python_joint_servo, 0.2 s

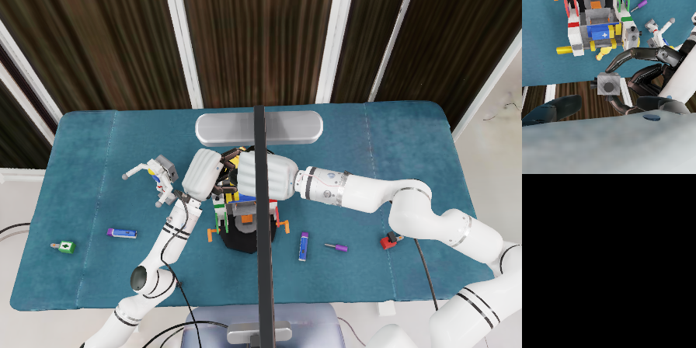R joints 43 -50 93 -111 -52 -25 -68, 381 -8 496, 49 15 -86, -3 99 16, 57, tips -12 89 131, -26 135 150, -24 69 86, -40 74 74, -55 78 62. L joints -19 -120 -78 -117 31 10 84, 424 3 431, 20 -92 -33, 72 -9 69, 23, tips -13 96 118, 3 119 149, 10 72 83, 28 75 80, 45 79 71. Camera -43 0 1238, 49 -2 -87, -6 -100 -1
right.servo_j([0.757, -0.869, 1.617, -1.944, -0.913, -0.444, -1.189])
right.gripper.move(0.057)
right.move_thumb(-0.012, 0.089, 0.131)
right.move_index(-0.026, 0.135, 0.150)
right.move_middle(-0.024, 0.069, 0.086)
right.move_ring(-0.040, 0.074, 0.074)
right.move_little(-0.055, 0.078, 0.062)
left.servo_j([-0.323, -2.088, -1.358, -2.048, 0.543, 0.181, 1.466])
left.gripper.move(0.023)
left.move_thumb(-0.013, 0.096, 0.118)
left.move_index(0.003, 0.119, 0.149)
left.move_middle(0.010, 0.072, 0.083)
left.move_ring(0.028, 0.075, 0.080)
left.move_little(0.045, 0.079, 0.071)

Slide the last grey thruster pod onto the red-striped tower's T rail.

right.servo_j([0.747, -0.904, 1.572, -1.956, -0.945, -0.415, -1.209])
right.gripper.move(0.064)
right.move_thumb(-0.012, 0.090, 0.130)
right.move_index(-0.026, 0.134, 0.150)
left.gripper.move(0.000)
left.move_thumb(-0.013, 0.096, 0.119)
